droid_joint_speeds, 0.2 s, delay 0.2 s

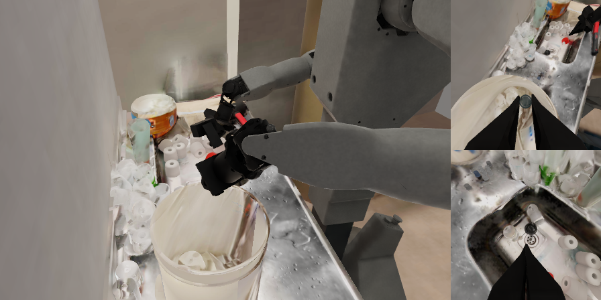R joints 17 -32 11 110 1 -35 37, 437 -185 207, 46 51 -73, 75 -66 2, 0. L joints 3 76 -15 -116 41 38 41, 497 306 447, 32 -54 -77, -86 -51 0, 21. Torso joints -65. Base. Camera 547 841 909, -12 -81 -58, -99 15 0

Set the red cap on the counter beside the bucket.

[0.00, 0.00, 0.00, 0.04, -0.01, 0.01, 0.02, 1.00, 0.37, 0.00, -0.21, 0.20, -0.33, 0.00, 0.44, 1.00, 0.000, 0.000, 0.000, 0.00]
